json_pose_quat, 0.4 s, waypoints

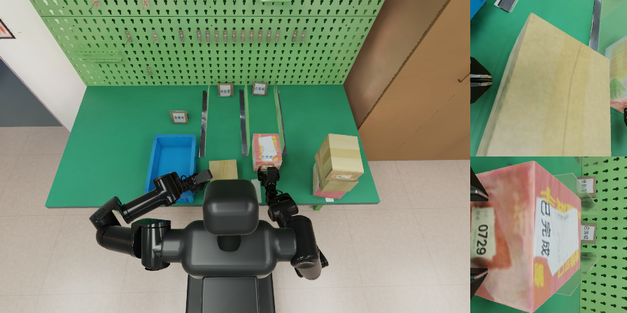R 499 -208 51, 93 -1 -38, -1 -100 0, 73. L 413 133 80, 49 -41 -77, -85 -41 -32, 0. Camera -170 -5 1337, 50 -2 -86, -1 -100 1
{"right": {"position": [0.499, -0.208, 0.051], "rotation": [0.005, 0.830, -0.004, 0.558], "gripper": 0.073}, "left": {"position": [0.413, 0.133, 0.080], "rotation": [0.030, 0.769, -0.542, 0.338], "gripper": 0.000}}

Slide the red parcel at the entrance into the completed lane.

{"right": {"position": [0.550, -0.205, 0.055], "rotation": [0.003, 0.829, -0.006, 0.559]}, "left": {"position": [0.413, 0.132, 0.080]}}
